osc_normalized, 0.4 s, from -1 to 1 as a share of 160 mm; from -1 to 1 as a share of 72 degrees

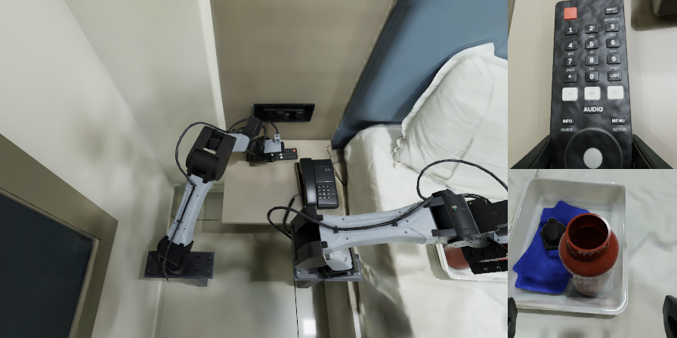R 15 -504 412, 4 -75 -66, -100 -5 0, 98. L 461 -71 20, 20 -62 -76, -98 -7 -20, 49. Camera -143 8 1012, 47 0 -88, 2 -100 1

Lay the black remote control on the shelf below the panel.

[0.000, 0.000, 0.000, 0.000, 0.000, 0.000, -1.00, 0.004, 0.002, 0.004, -0.003, -0.002, -0.001, -0.26]
